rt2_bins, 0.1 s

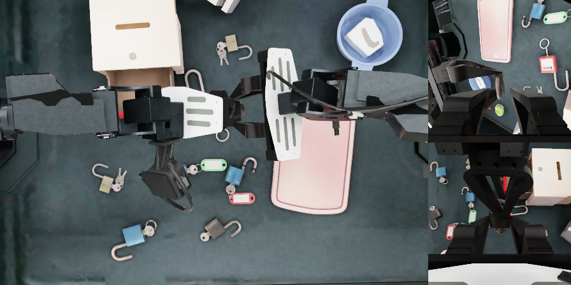R 31 -15 187, -5 61 -79, 100 7 0, 31. L 34 8 205, 5 -62 -78, 8 78 -62, 30. Camera -2 16 869, -2 0 -100, -1 -100 0

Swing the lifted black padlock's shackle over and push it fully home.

0 126 128 128 128 129 129 255 128 131 131 128 128 128 116
